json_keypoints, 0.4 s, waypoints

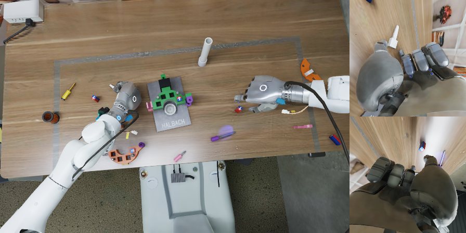R 484 -241 113, 2 3 -100, -68 -73 -4, 37, tips -56 -138 236, -56 -184 236, -27 -142 136, -6 -143 132, 16 -145 128. L 599 211 22, 50 50 -71, 72 -69 3, 44, tips -51 143 228, -51 198 229, -21 153 128, -1 156 123, 20 157 118. Camera 347 29 888, 16 -2 -99, -11 -99 0
{"right": {"points": [481.2, -245.3, 232.9, 503.4, -220.3, 114.2, 464.6, -262.3, 111.9], "thumb": [-56.2, -137.8, 236.3], "index": [-56.1, -184.3, 235.5], "middle": [-26.6, -141.8, 136.5], "ring": [-5.6, -143.4, 132.0], "little": [15.9, -145.1, 128.3]}, "left": {"points": [538.9, 150.9, 107.3, 622.3, 188.7, 23.4, 576.2, 232.6, 21.6], "thumb": [-51.1, 143.0, 227.7], "index": [-51.2, 197.6, 228.7], "middle": [-21.5, 153.3, 127.7], "ring": [-0.5, 155.8, 123.0], "little": [20.3, 157.1, 118.2]}}

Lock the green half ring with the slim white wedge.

{"right": {"points": [481.2, -245.4, 233.0, 503.2, -220.7, 114.2, 465.0, -262.1, 111.9], "index": [-56.2, -184.5, 235.6]}, "left": {"points": [547.0, 158.3, 97.1, 629.9, 196.7, 13.2, 584.2, 240.0, 11.5], "index": [-51.3, 197.7, 228.7]}}
